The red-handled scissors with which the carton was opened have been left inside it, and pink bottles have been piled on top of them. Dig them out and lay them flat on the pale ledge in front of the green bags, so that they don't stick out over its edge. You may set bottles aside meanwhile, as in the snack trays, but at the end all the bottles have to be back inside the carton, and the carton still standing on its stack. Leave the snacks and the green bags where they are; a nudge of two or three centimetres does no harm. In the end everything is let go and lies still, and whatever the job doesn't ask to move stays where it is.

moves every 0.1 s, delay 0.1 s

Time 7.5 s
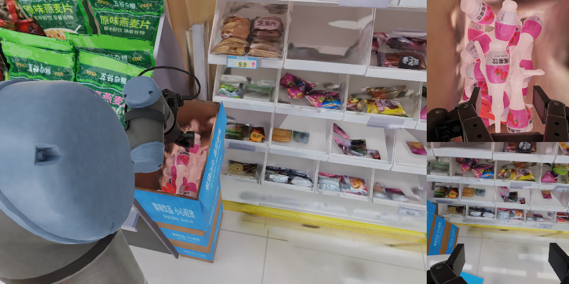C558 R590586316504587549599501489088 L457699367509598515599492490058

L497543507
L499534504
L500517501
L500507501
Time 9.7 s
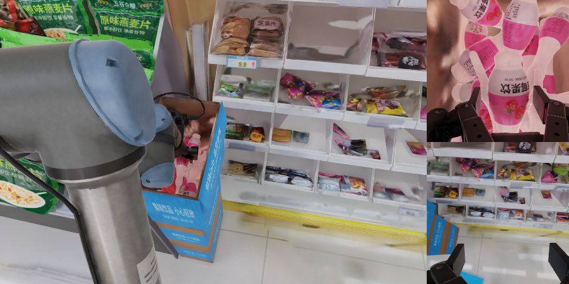C558 R590586316504587549599501489088 L457719370506598517599496490058

hold
hold
L500500500500501500460
L500499500500501500460
L500499500500500500460
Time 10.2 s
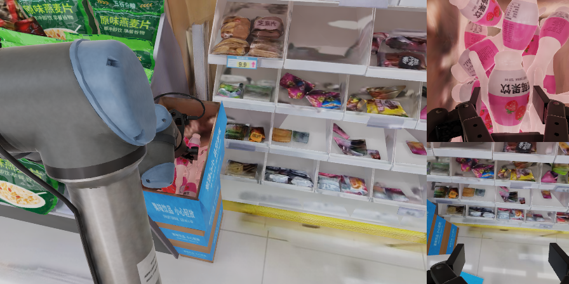C558 R590586316504587549599501489088 L457719370506598517599496490051

L500499500500499500460
L500488499500499500460
L500477498500500500460
L504471501500499497490
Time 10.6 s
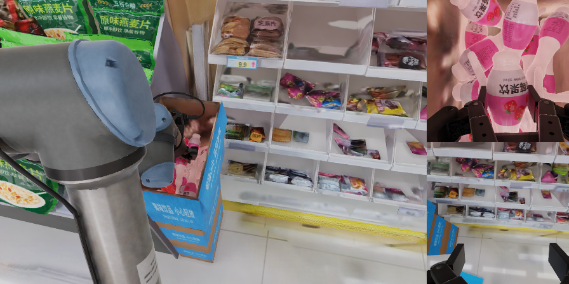C558 R590586316504587549599501489088 L457717370506598517599496490044

L507474505500497494490
L515484514500493489490
L520491521500491486490
L525504526499490483490
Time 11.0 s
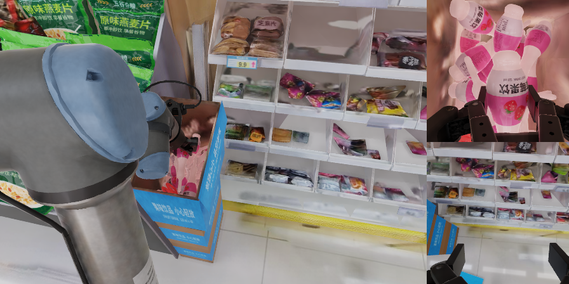C558 R590586316504587549599501489088 L460709373514598517599487495044

L526512528499490482490
L522520522500492486490
L517522516500495491490
L510518507500498497490
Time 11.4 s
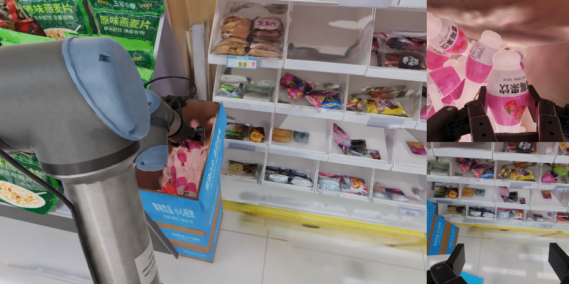C558 R590586316504587549599501489088 L469715383531593520594467507044

L507512505
L504507501
L502507501
L501504500
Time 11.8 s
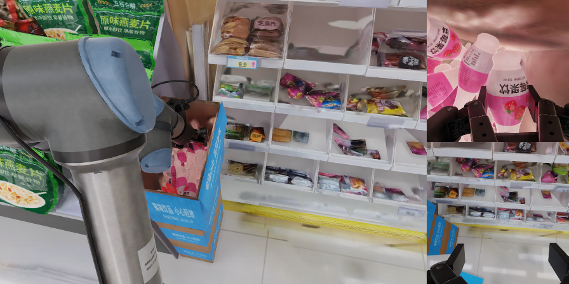C558 R590586316504587549599501489088 L471719384532593520594466507044

hold
hold
hold
L501500500500500500515
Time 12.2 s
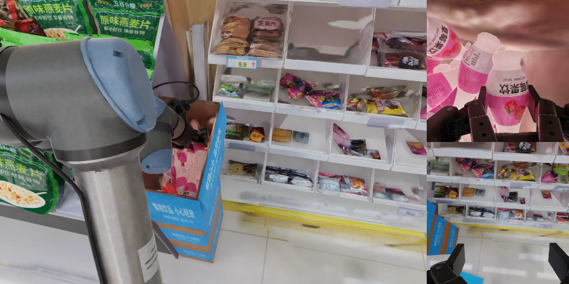C558 R590586316504587549599501489088 L471719384532593520594466507044

L501499500500500500515
L498492499500500500515
L495484498500500500511
L491472492500500501500
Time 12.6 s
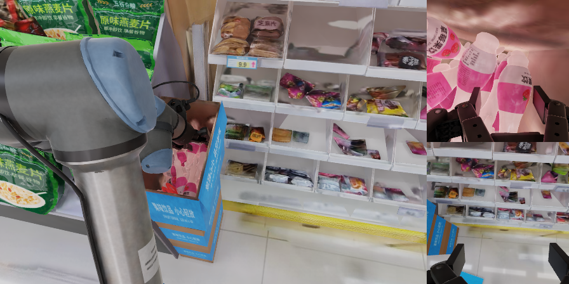C558 R590586316504587549599501489088 L471718384532593520594466507058

L490466487499501503500
L489461476498502507500
L489460468497502510500
L490460458497503513500
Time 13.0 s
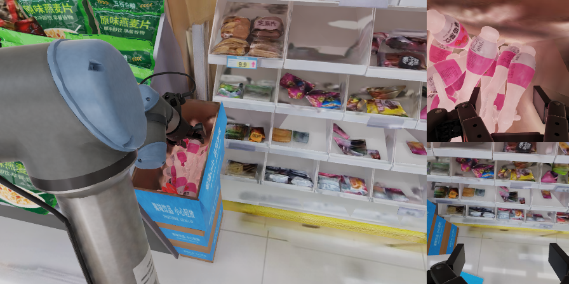C558 R590586316504587549599501489088 L467704376525595517596474506058

L491460454497503514500
L492463454497504515500
L492465457497503514500
L493472465497503511500
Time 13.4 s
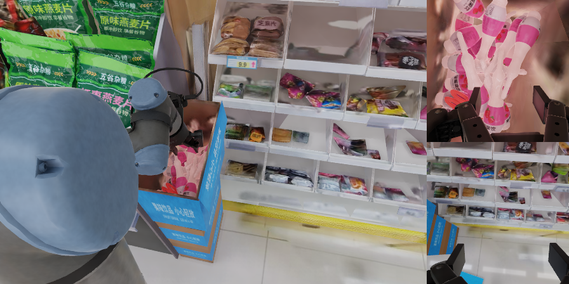C558 R590586316504587549599501489088 L464690360508599512600492503058

L495476470498502509500
L498488483499501505500
L499495493
hold
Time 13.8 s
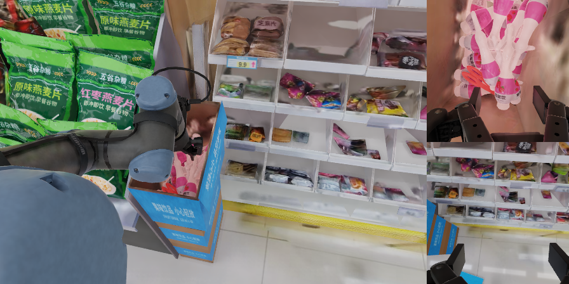C558 R590586316504587549599501489088 L462684353500599511600500501058

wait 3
L499512493496502495500
L497523487494504490500
L495541478489507483500
L494549473488508479500
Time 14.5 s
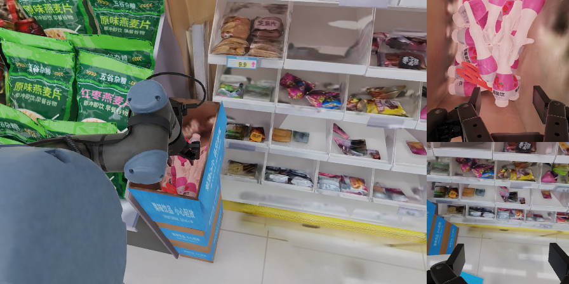C558 R590586316504587549599501489088 L462690350508599505600492498058

L496555473487508479500
L498553475489507481500
L503544484493504489500
L505535490497502494500
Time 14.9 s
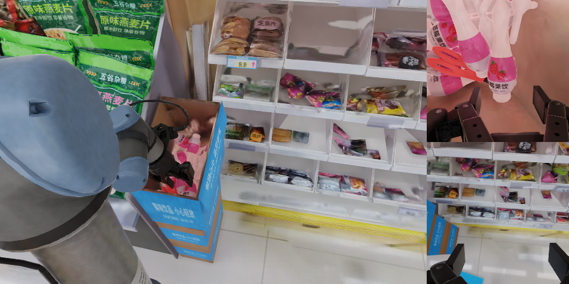C558 R590586316504587549599501489088 L460709341532594489594467492058

L505518496
L502508498
hold
hold
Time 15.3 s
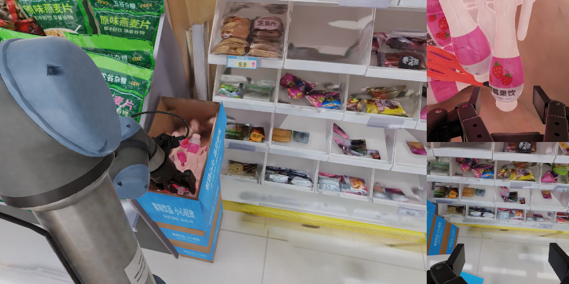C558 R590586316504587549599501489088 L462716339535593487593464492058

hold
L502503500
L504507499501500501500
L505510499
L505510497
L503508498
L503507498
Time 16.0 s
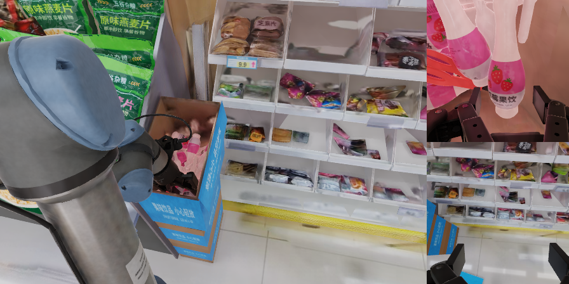C558 R590586316504587549599501489088 L463719339534593488593465491058

L502505498
L502505498
L502504498
L503504499
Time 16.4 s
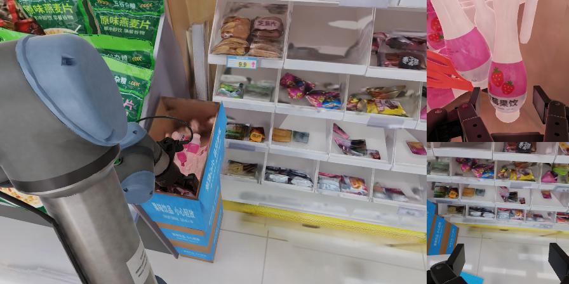C558 R590586316504587549599501489088 L464721339534593488593465491058

L503504499
L502504499
L501502499
hold
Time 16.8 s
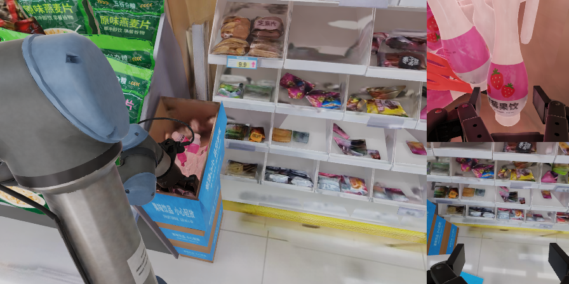C558 R590586316504587549599501489088 L464722339534593488593465491058

hold
hold
L501500500500499500460
L500500500500499500460
L500500500500499500460
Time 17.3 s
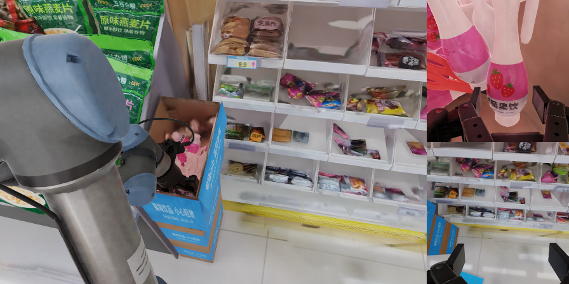C558 R590586316504587549599501489088 L464722339534593488593465492050

L500500499500500500460
L497489501500499500460
L494477503499498501460
L492469512498494504460
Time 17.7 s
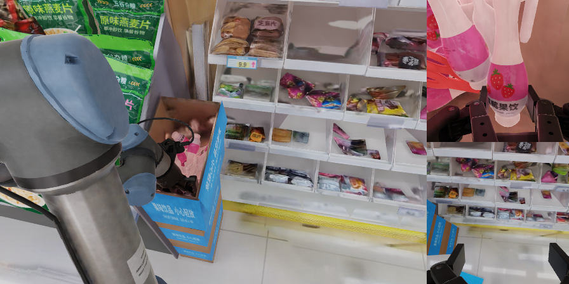C558 R590586316504587549599501489088 L464720338535593488593465493041

L492469519498491507490
L497476532496486510490
L501482539495483512490
L505490549494479515490
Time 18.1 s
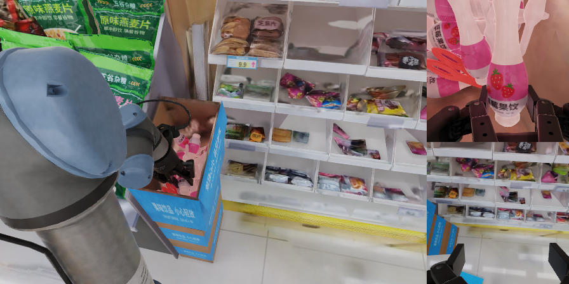C558 R590586316504587549599501489088 L462710346527596489596473507041

L505493551493477516490
L505498545494479514490
L504502536495483512490
L504511521497489508490
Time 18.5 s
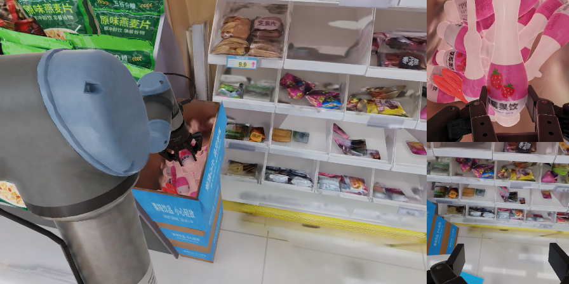C558 R590586316504587549599501489088 L464707364513598486594493534041

L503518515498493506490
L502518505499497502490
L501513503
L501508499
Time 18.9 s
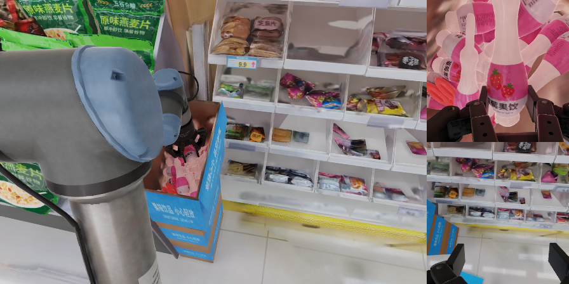C558 R590586316504587549599501489088 L465713369508599485591499542041

L500508498
L500506497
L500505496
L500500500500500500490
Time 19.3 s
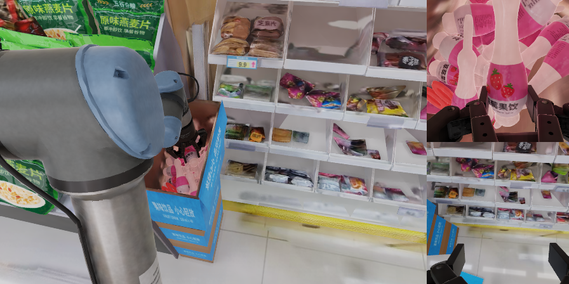C558 R590586316504587549599501489088 L465714369508599486591499542041

L500500500
L500498500
L499498499
L499498500
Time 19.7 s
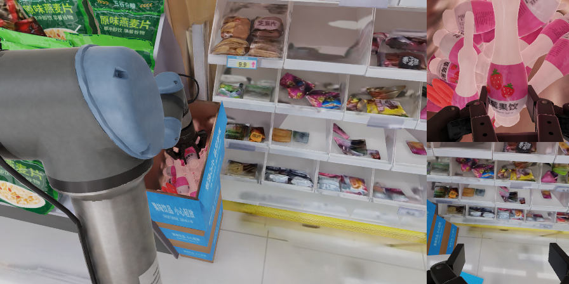C558 R590586316504587549599501489088 L465714368508599485591499542041

hold
hold
hold
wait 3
L500500500500500500516
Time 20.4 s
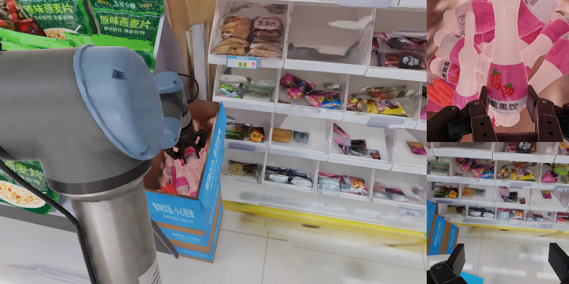C558 R590586316504587549599501489088 L465714368508599486591499542041

L500500500500500500516
L501490498500500500516
L501480497501501501512
L499464490504503502500
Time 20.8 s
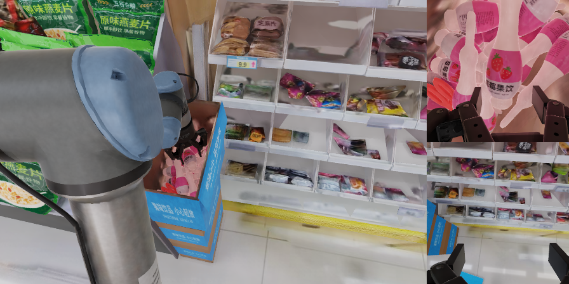C558 R590586316504587549599501489088 L465712368508599486591499542057

L498457484507505503500
L494450474512509505500
L491450468515511506500
L490458469515511506500
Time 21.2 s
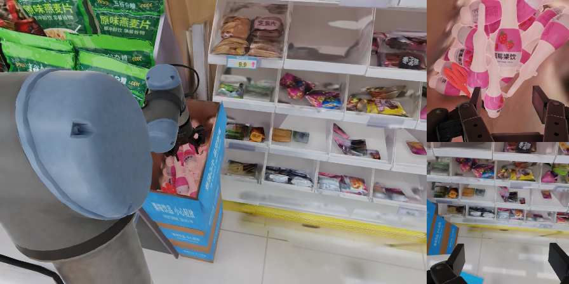C558 R590586316504587549599501489088 L463696361503600496594499535057

L491466474513509505500
L495483486507505503500
L498493494503502501500
hold
